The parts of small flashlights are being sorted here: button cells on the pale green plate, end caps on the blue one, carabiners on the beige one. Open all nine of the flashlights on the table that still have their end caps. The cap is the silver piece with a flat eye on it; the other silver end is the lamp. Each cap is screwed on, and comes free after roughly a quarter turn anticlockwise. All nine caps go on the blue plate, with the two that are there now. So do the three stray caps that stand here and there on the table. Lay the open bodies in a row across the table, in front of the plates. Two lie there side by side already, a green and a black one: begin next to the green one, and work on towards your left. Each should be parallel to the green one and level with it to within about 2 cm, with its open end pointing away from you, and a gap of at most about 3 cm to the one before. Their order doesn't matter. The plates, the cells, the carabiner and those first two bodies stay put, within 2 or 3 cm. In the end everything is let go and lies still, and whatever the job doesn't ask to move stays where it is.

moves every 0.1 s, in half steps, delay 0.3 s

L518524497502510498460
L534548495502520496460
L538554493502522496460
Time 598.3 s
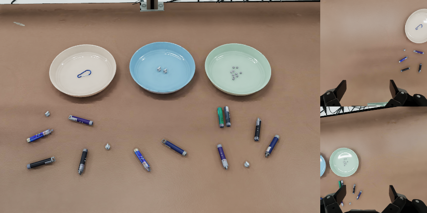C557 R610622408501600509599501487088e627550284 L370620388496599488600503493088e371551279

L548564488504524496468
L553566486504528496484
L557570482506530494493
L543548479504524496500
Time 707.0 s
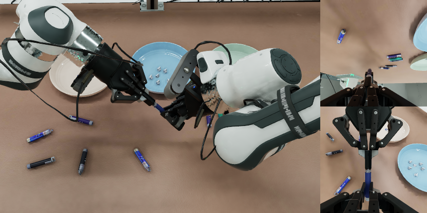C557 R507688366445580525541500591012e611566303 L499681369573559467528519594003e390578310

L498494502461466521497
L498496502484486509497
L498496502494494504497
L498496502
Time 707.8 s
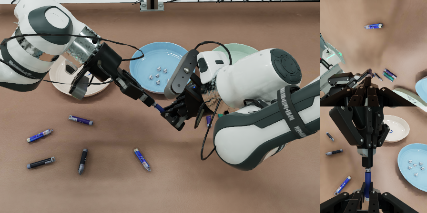C557 R507688366445580525541500591012e611566303 L499681368573560466487560579003e392577307

R498498504
R504498510
R506498514
R506498514
R504498512
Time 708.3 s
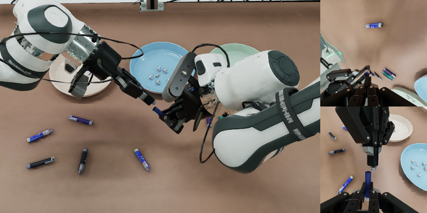C557 R506688364445580524540501592012e611566303 L498680369573560467486560579003e393576307

R504498512
R504496512
R504496512
R504496512
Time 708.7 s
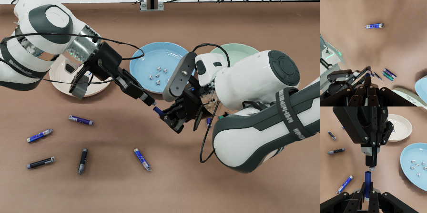C557 R506688364445580524540501591012e611566303 L499680368572561467486560579003e393576307

R504496512
R504496512
R502496510
R502496510
R500496508
R500496508
R498496508
R500498506 L496496504
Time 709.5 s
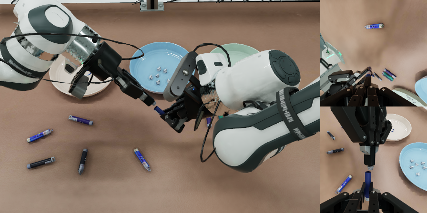C557 R507689365445580524541501591012e611566303 L498680369572561467486560578003e393576307

R502498504 L490492506
R506502504 L482486509
R510504502 L476480513
R514508498 L467474515
R516512497 L463470517
R532510509492510498490 L459468523506504498497
R547506524484518495490 L457470531512508496497
R557504534476530493490 L466482547526518495497
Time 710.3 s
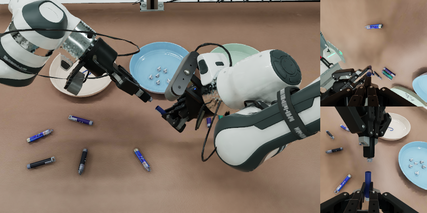C557 R508689365446581524541501591012e611566303 L496678370573560467486561578003e392575306

R561496540468538489490 L476496559536524493497
R553490538466544487490 L488510572544528494497
R541484531466546487490 L497520580546530494497
R531484525469548485490 L505532590548532494497
